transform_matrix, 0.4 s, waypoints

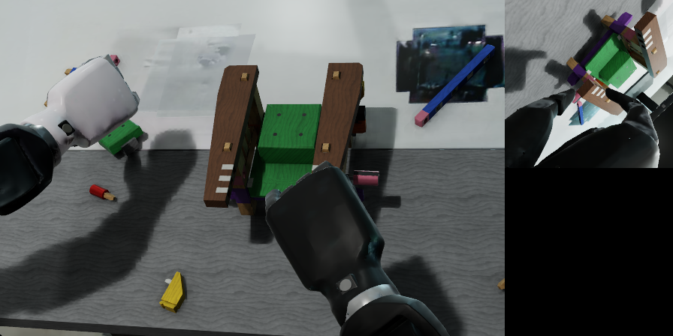R 341 -61 149, 67 16 -73, 48 65 59, 33, tips 2 87 173, 5 142 186, -7 91 119, -28 92 121, -46 95 119. L 519 222 121, 56 45 -70, 62 -78 0, 35, tips 14 100 165, 16 159 170, 22 103 108, 41 105 108, 58 110 105. Camera -27 -184 720, 58 25 -77, 16 -97 -19
right matrix: -0.567 0.479 0.670 0.341 0.740 0.654 0.159 -0.061 -0.362 0.586 -0.725 0.149; gripper: 0.033; thumb: 0.002 0.087 0.173; index: 0.005 0.142 0.186; middle: -0.007 0.091 0.119; ring: -0.028 0.092 0.121; little: -0.046 0.095 0.119
left matrix: 0.546 0.625 0.558 0.519 0.436 -0.781 0.448 0.222 0.715 -0.002 -0.699 0.121; gripper: 0.035; thumb: 0.014 0.100 0.165; index: 0.016 0.159 0.170; middle: 0.022 0.103 0.108; ring: 0.041 0.105 0.108; little: 0.058 0.110 0.105

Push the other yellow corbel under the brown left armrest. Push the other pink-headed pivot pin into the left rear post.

right matrix: -0.667 0.257 0.699 0.315 0.458 0.882 0.113 0.040 -0.588 0.395 -0.706 0.142; gripper: 0.039
left matrix: 0.367 0.849 0.379 0.514 0.600 -0.528 0.602 0.304 0.711 0.006 -0.703 0.067; gripper: 0.033
